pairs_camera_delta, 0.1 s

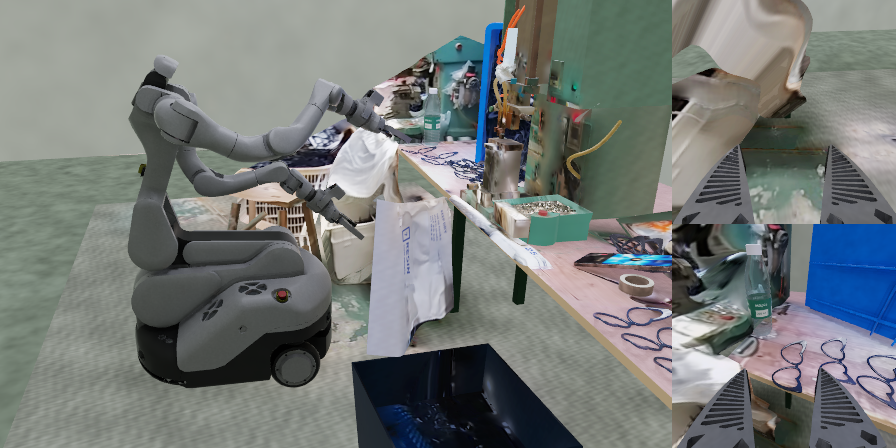R 229 -317 2230, 73 32 60, 53 29 -80, 98. L 85 27 2423, 74 56 37, 19 35 -92, 119. Base. Camera 1246, 0 -94 -34

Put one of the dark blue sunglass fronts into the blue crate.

R: position x=+14 y=+10 z=+9 rotation rx=+0.2 ry=-0.2 rz=-0.3 grip=-17 | L: position x=+0 y=+0 z=+0 rotation rx=+0.0 ry=+0.0 rz=+0.1 grip=-1
